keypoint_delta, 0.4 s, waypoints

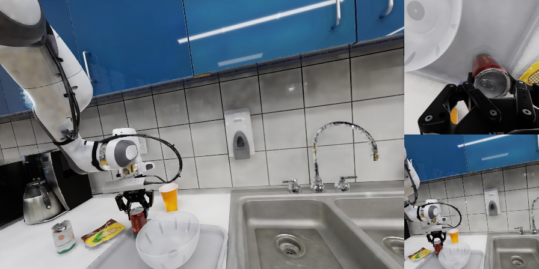R -300 345 586, -3 100 -1, -100 -3 -5, 58. Camera 430, -2 11 99, 99 14 0

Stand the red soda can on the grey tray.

R499503504466499499546503503
